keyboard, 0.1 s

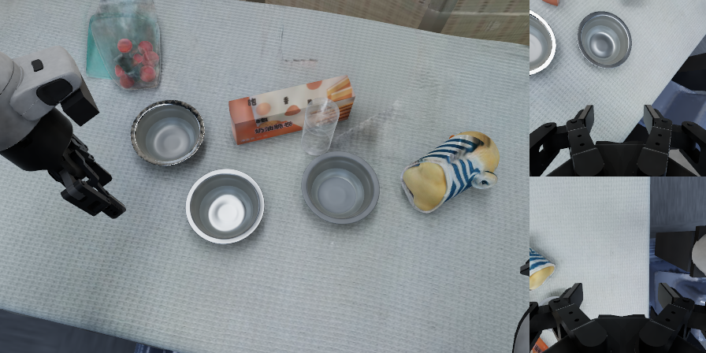R 271 482 46, 0 100 -4, -26 -4 -97, 85. L -209 563 210, 35 92 -18, 48 -35 -80, 56. Camera 785, 0 92 38, 100 0 0

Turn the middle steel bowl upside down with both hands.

L> d1 f14 w5 k3 q8 l2 x9
